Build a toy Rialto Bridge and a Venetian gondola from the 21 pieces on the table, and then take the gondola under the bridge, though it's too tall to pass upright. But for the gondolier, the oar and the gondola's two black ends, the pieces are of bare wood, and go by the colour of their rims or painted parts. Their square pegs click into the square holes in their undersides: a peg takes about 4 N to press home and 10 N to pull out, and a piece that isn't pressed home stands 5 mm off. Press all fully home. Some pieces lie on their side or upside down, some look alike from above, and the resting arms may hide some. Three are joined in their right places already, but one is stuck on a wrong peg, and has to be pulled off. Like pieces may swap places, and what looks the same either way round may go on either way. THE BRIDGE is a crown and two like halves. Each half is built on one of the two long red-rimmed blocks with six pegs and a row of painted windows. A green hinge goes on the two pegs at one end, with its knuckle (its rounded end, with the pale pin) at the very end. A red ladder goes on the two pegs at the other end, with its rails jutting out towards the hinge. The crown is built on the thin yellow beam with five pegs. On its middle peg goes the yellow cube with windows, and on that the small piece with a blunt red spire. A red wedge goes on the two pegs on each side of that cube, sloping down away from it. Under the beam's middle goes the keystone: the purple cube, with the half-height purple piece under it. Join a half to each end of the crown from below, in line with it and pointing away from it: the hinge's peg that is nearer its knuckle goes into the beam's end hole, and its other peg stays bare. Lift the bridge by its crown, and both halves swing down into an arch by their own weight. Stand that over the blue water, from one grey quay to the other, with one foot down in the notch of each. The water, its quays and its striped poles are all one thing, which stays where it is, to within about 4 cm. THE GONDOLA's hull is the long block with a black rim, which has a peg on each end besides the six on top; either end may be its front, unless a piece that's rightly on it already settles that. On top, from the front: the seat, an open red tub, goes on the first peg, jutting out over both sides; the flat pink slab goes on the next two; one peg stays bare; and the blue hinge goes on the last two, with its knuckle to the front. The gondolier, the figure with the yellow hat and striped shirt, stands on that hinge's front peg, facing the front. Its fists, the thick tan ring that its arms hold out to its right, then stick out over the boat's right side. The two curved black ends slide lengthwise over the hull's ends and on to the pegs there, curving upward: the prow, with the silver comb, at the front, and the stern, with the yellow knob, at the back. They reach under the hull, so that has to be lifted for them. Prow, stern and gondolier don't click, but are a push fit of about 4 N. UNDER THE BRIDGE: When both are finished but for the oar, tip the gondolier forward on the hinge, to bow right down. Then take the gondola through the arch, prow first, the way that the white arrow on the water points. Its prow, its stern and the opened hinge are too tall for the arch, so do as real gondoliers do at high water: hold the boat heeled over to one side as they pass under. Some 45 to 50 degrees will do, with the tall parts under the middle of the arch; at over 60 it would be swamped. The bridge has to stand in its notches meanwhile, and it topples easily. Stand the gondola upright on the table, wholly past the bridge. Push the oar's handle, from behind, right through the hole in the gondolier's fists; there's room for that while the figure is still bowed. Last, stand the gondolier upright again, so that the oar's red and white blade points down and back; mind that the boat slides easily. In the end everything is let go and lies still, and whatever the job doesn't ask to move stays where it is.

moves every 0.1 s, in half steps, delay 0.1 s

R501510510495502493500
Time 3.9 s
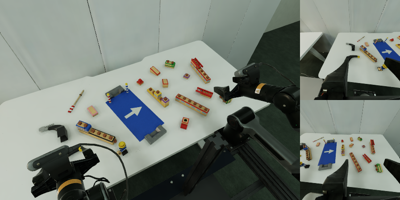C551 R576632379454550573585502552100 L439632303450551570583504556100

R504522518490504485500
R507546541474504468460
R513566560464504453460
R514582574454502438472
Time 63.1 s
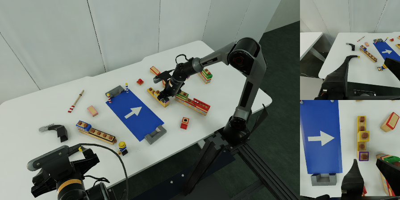C551 R523688405483596520579501562057 L439632303450551570583504556100

R491544513
R493538512
R496524511
R500514509
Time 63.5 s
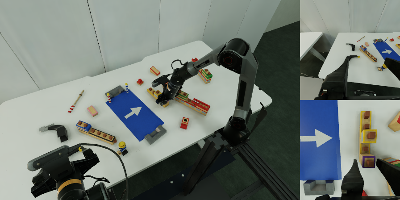C551 R521694405483597520578501562057 L439632303450551570583504556100

R501506507500502500460
R501502507500502500460
R502500505500502500460
R502500505500500500469
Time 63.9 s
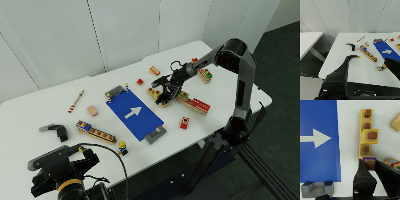C551 R521695406483597520578501562031 L439632303450551570583504556100

R502500505500500500469
R502500505500502500469
R502490505 L506506510498502492500
R500482504500500500490 L511512522494502481500
R492472502500486500490 L522528546485504460460
R484462500500474500490 L534536567482504442460
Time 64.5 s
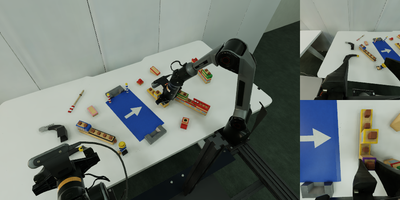C551 R522695405484597519577500564031 L440635306456559568583500555086

R468458496502454501490 L547544589476498423469
R456460492504438502490 L548544592474494418488
R466470495503452504490 L540532577480494437500
R460476490503442504490 L545534584475486436500
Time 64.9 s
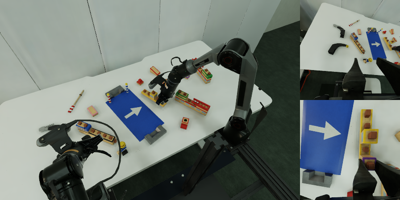C551 R518691404480597515559500581031 L446642317482580558578476557055

R451480485501430503490 L549544598468478430500
R437480482502410501490 L558556616460466419500
R435484478502402501490 L566560625460458414500
R436486474500400500490 L571562632461450417500
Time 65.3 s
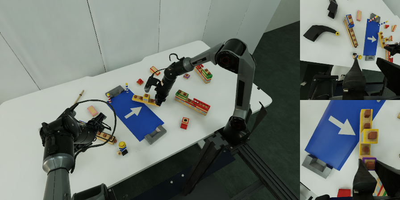C551 R510689402475597506523500597031 L454650333511591539557462573054

R436488472500398500490 L574562636462444420500
R445496472500412500490 L575564639463440425500
R452502476499426502490 L575564641463436430500
R468514480499450502490 L574566643463434434500
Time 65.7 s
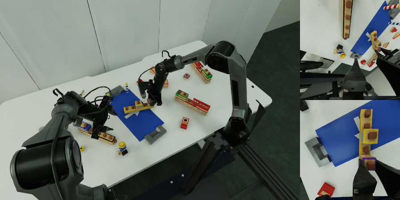C551 R501689398476597493470499595031 L465662355541587526515466593054

R478522486497470501490 L574566643463432439500
R487524491497484501490 L570562634466436445500
R489520494498494504490 L567560623470440451500
R488510498 L556552597477454462500
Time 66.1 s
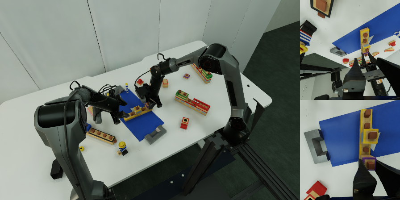C551 R499694396479597488454501589031 L475674378557577528471487595054

R489506499 L547544573484466471500
R495506497 L532528545492480482500
R497504496 L522518526495490488500
R497504496 L514506512498496495500
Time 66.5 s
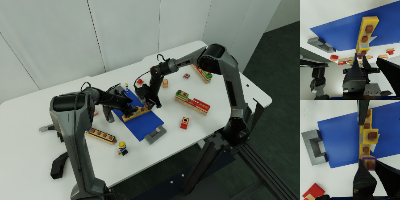C551 R498695397477597488454500589031 L481682389562571533453500588054

R497504496 L509500505
R497504496 L508498502
R497504496 L508498502
R497504496 L508498502
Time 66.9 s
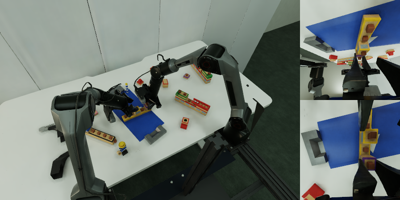C551 R498695397477597488454499589031 L481683390562571533452501588054

R499504497 L508498502
R499504497 L509498500
R499504497 L509498500
L506498501
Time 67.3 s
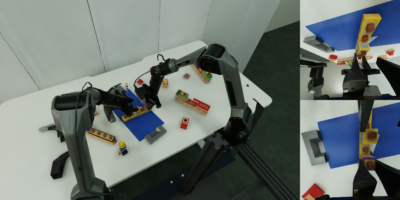C551 R498695397476596488453499589031 L482683390562571533452501588054

R499504497 L504498500
R499504497 L504498500
L504498500
L504498500
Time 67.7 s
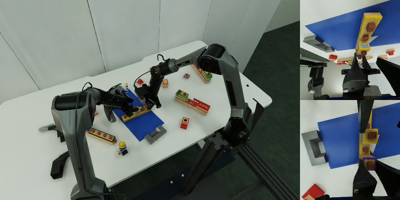C551 R498695397476596488454499589031 L482683390562571533452501588054

L504498500
L504498500
L504498500
L504500500
L504500497
L504500497
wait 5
L504504497
L505508498
L509520500
L511528504
L514540508
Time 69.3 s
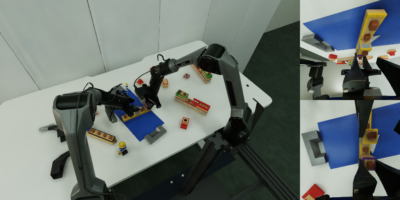C551 R498695397476596488454499589031 L483684390563570533452502588054

L512546511
L513546514
L512546516503502504500
L514542517
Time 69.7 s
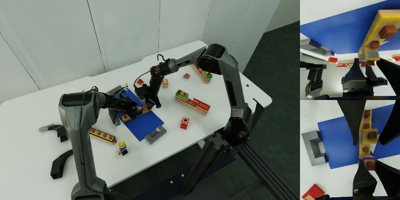C551 R498695397476596488454499589031 L487692391564570532453504588054

L514540517
L512534516
L508528514
L504518514
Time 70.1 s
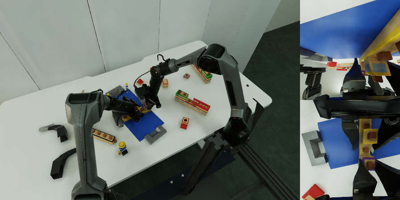C551 R498695397476596488454499589031 L489698392564570531453504588054

L500510512
L498504508503500504460
L496502507503500504460
L496502507503500504461
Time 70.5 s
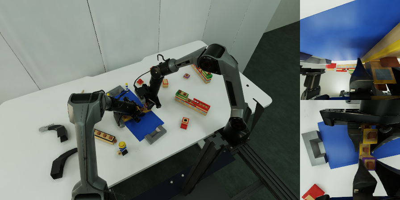C551 R498695396476596488454499589030 L490700393564570531453503588035

L499502502502500501470
L499502502502500501470
L499502502502500501470
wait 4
L495518493497502505490
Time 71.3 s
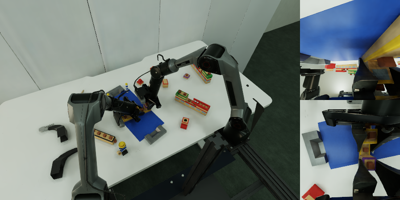C551 R498695396476596488453500589030 L490700394563570532453503588031

L489536483493502508490
L485550473490502510490
L481566464486502513490
R494490503501500503490 L477580455484502516490
R485478507503502506490 L475592445481504519490
R478468511504502509490 L469606435477504522490
R472456514505502512490 L466618429475504525490
R465448518507502515490 L466616429475504525490
R460438519508504518490 L465614431476504523490
R456432522509504521490 L467610432476504523490
R454424522511504522490 L467610432476504523490
R450418525512504525490 L467610432476504523490
R444410527511506526490 L467610432476504523490
R446412528511504526490 L466608433476504523490
R447412526511504526490 L466608433476504523490
R463420518508504518490 L470596443480504521490
R478428511506502510490 L474584452483502518490
R492434502503500504490 L482560465488502514490
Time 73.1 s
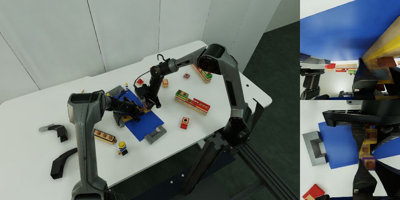C551 R498695396476596487454500589030 L490700394564570532453503588031

R505442498501498498490 L488540480492502510490
R500442500 L493520492495500504490
R494440503503496504490 L495500504499498502490
R490442506506496506490 L489504503
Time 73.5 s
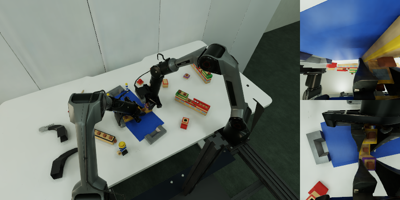C551 R500694396479597486455503589030 L492699393565569531455504589031

R487444507505496507490 L485510503499498506490
R485448506505498507490 L486514501499498506490
R486450504505498507490 L484516500499498506490
R485450503505498507490 L484516500499498506490
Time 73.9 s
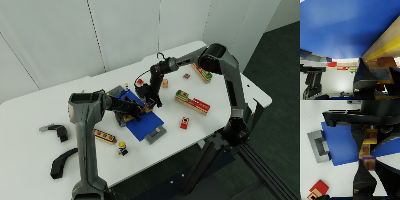C551 R500693396480597486455503589030 L492698393566569531454504589031

R485450503505496507490 L484516500499498506490
R485450503504496509490 L485516499499498506490
R485450503504496509490 L485516499498498508490
R485456503503498506490 L484516500498498508490
R485462503503498506490 L484514500499498506490
R485474503504498509490 L486512501499498506490
R485486503504498509490 L486510501499498506490
R485498503503498506490 L486510501499498506490
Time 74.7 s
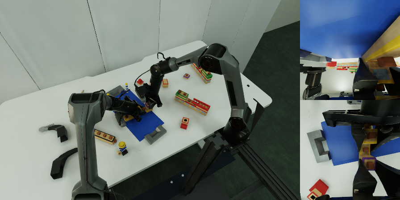C551 R500693396480597487455502589030 L492698394566568531454503589031

R488508500502498505490 L486510501499498506490
R491508500 L488508500
R494506499 L491502500
R495504497 L494502499
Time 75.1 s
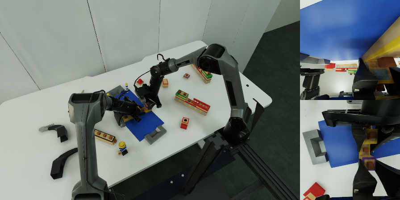C551 R499695397477597488453500589030 L491700394564570532453503588031

R495502497 L494502499
R496502498 L494500499
R496502498 L494502499
R495502497 L494502499
R496502498 L494500499
R496502498 L494502499
R496504498 L494502499
R496502498 L494502499
R496502498 L494502499
R496502498 L494500499
R496502498 L494500499
R496502498 L496500500
R496504498 L496500500
R496502498 L496500500
R496502498 L496500500
R496502498 L496500500
R496502498 L496500500
R497502496 L496500500
R496502498
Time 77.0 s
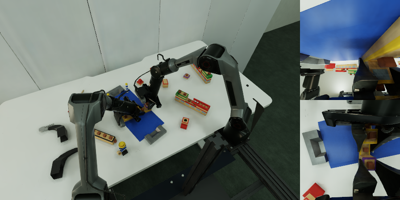C551 R498695397477596488454500589030 L490700394564570532453503588031

R496502498 L492524486494500506490
R497502496 L486548472490500510490
R497502496 L479570459485502515490
R497502496 L475588445481502517490
R485484503503500506490 L469606431477504522490
R472466510505502512490 L463624418473504524490
R462448516508502518490 L456642405469504528490
R453430520511504522490 L451660389464506533490
R444416524512504527490 L452654392467506532490
R437402527513504530490 L452648396467506532490
R431390531516506534490 L453648394467506532490
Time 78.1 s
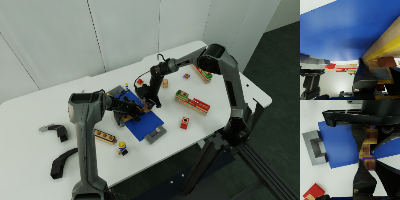C551 R498695397477596487454500589031 L490700394563571532453502588031

R425380532517506536490 L452648396467504532490
R422368535519506540490 L454648397468504530490
R417356539520506543490 L454648397468504530490
R417358539520506543490 L454648397468506530490
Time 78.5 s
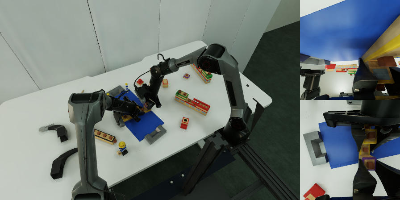C551 R497692397474596488455499589031 L490700394563571532453502588031

R429392534518506535490 L456648396468506530490
R499472502504498502490 L460632410471504528490
R540520481493494480490 L467616423474504522490
R562540470489492469490 L477582446482502515490
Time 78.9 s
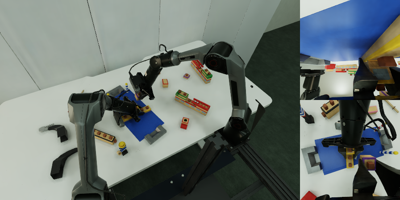C551 R487679401460591495458486590031 L490700394563571532453502588031

R576552466486492463490 L489550471491500509490
R555534478492494473490 L497526485495500504490
R533510490497496485490 L504498500501500498490
R513492500 L504502497
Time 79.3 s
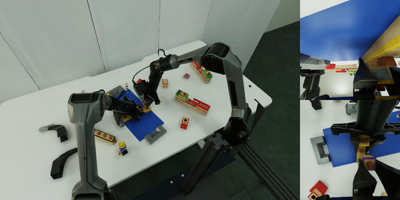C551 R497688396475596487454500589031 L490700394563571532453502588031

R508486502 L501508494
R505486503 L498510495
R504486505 L498510495
R504486505 L498510495
R504486505 L498508495
R504486505 L498508495
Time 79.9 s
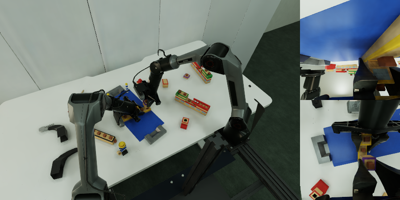C551 R497688396476596487454500589031 L490700394563571532454501589031

R504486505 L498508495
R503486504 L498508495
R501486503 L498508495
R499488502 L498508495
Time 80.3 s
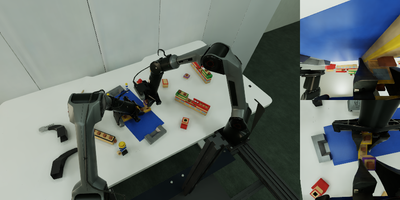C551 R498688396477597487454501589031 L490700394563571532454501589031

R496490503 L498508495
R496490503 L500508496
R496490503 L498508495
R497490501 L498508495
R497490501 L498508495
R496492503 L498508495
R497494501 L498508495
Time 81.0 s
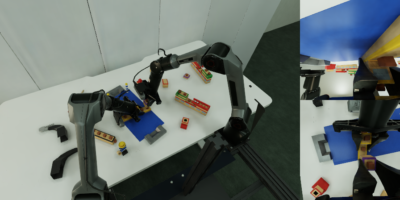C551 R498687396477597488454500589031 L490700394563571532454501589031

R497494501 L500508496
R497494501 L500508496
R497494501 L498508495
R497494501 L498508495
R497496501 L498508495
R497496501 L498508495
L498508495
L498508495
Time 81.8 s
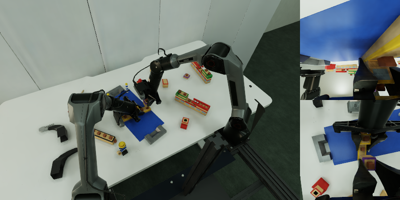C551 R498686396477596488454500589031 L490700394563571532453501589031

L499506497
L498504499
L498504499498498499520
L498504499498498499520
L501502498498500499516
L502504496
L502504496
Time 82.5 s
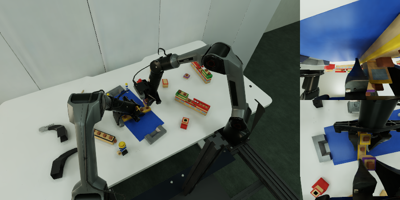C551 R497686396477596488454500589031 L489700394563571533453501588049

L502502496
L502502496
R511500513499506502490 L499494493
R522500523499512502490 L496484491
R549502552500526500490 L485460485
R572504576498540499490 L476436482
R594504604498554499490 L471414486
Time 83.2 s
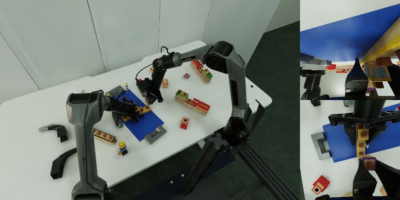C551 R502686400476597489460500592031 L488699392562572531453502588049

R607504622499562502490 L473404487
R613504630501568503490 L482418488
R617504632501568503490 L490436490
R616502630501570503490 L498458495
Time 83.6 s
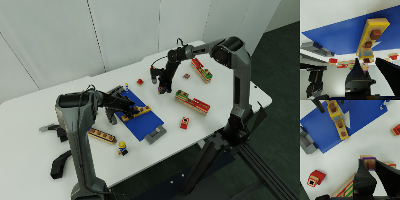C551 R519686420475597497492500600031 L482688390561572532453501588049

R617502628499568502490 L504470497
R615498631501570503490 L505476498
R617500632501568503490 L507476499
R614510617498562499490 L506476501
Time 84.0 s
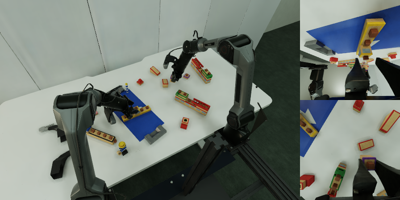C551 R537684441474596509530500595031 L481686389561572531453502588049

R609516605496556498490 L506476501
R588522577496542498490 L506476501
R571526557496532500490 L506476501
R545526531497518501490 L506476501
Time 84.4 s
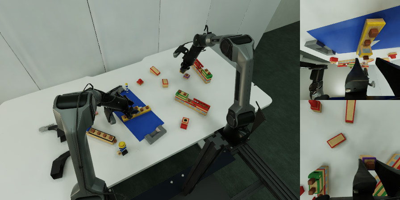C551 R553685459478596516558500581031 L481686389561572531453502588049

R528524515497510501490 L506478501
R515518506 L505480503
R511514506 L504488502
R509512505 L503490504
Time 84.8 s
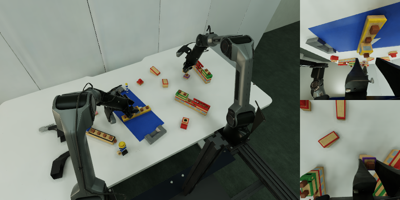C551 R556687461479596516560500580031 L482685389563571531453503588049

R509510505 L502490505
R506510506 L500492504
R506510506 L501492503
R507510504 L502492505
R507510504 L503492504
R507510504 L503492504
R507510504 L503492504
R507510504 L503492504
R507510504 L503492504
R506510506 L503492504
R503508504 L501494503
R501504503 L500494504
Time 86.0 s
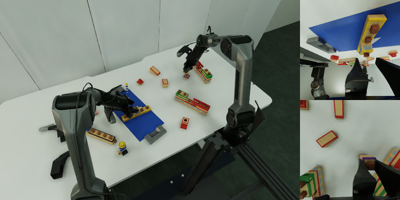C551 R557688461479597516561500579031 L482684389563571531454503589049

L500496504
L500496504
L500498504
L500498504
L500496504
L500498504
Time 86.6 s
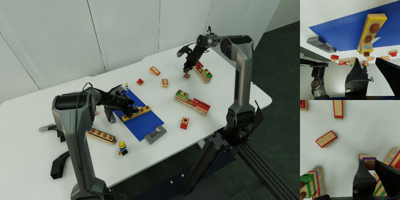C551 R557688461479596516562501579031 L482684389563571531454503589049

L500498504
L500496504
L500498504
L500498504
R503502499 L500498504
R504506497 L498498504
R508512498 L498498504
R513518493 L498498504
R513520493499502502490 L500498504
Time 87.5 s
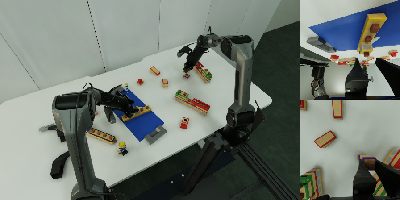C551 R558689462479596517562500579031 L482684389563571531454503589049

R511516492 L500498504
R506510494
R501506494
R501506494
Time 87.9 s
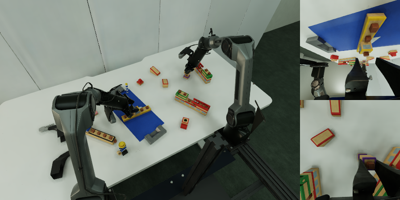C551 R559691462478596517562500578031 L482684389563571531454503589049

R501504494
R501504494
R501504494
R501504494
R501504494
R500502496
hold
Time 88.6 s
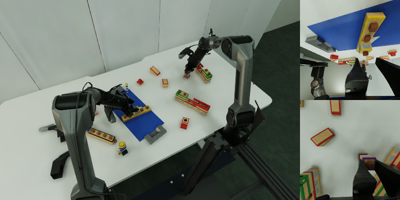C551 R559691461478596517562501578031 L482683390563571531453502588049

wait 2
R499504497
R499506497
R500512496
R503516495498500499490
R502520492496498498490
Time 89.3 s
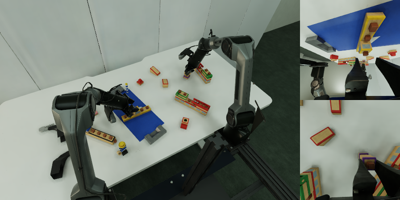C551 R560693460478596516562501578031 L482683390563571531453502588049

R503520490495498497490
R503522490495500497490
R504524489493500496490
R505524491495500497490
R503522495
R504522497
R503522499
R504520502
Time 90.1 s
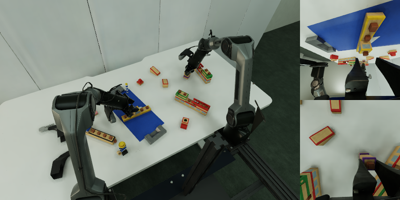C551 R560693461478596516562501578031 L482683390563571531453502588049

R504520502
R504520497496500498490
R504510500
R504516493496498498490
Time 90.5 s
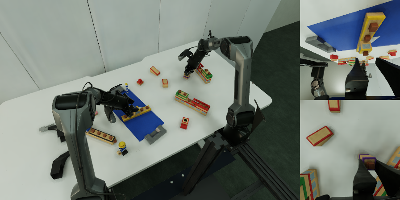C551 R559694461478596516562501578031 L482683390563571531453502588049

R505524487495498497490
R507538474490498497490
R508552464486498497490
R511564451481496494490
R514570441474496493490
R515576435473496492490
